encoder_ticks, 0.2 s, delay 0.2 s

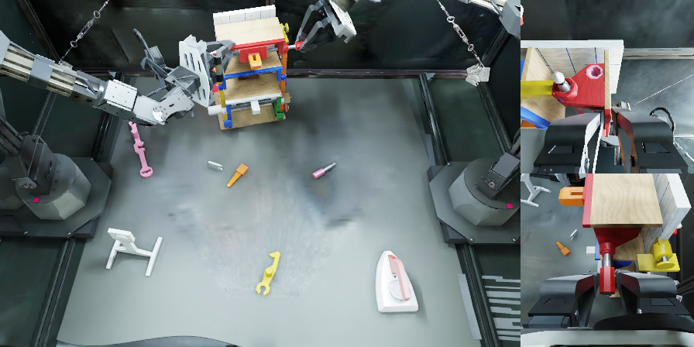R joints -51 6 2 44 65 -76, 263 -70 248, -16 69 -71, 98 22 -1, 16. L joints 7 -4 43 117 61 134, 212 81 280, 85 -53 2, -2 1 100, 5. Camera -428 0 810, 54 2 -84, 2 -100 -1
1473,2120,2067,2549,2782,1189,16,2124,2001,2539,3382,2745,3574,5

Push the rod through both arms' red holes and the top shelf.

1477,2129,2060,2550,2782,1190,0,2127,2001,2541,3384,2744,3572,0
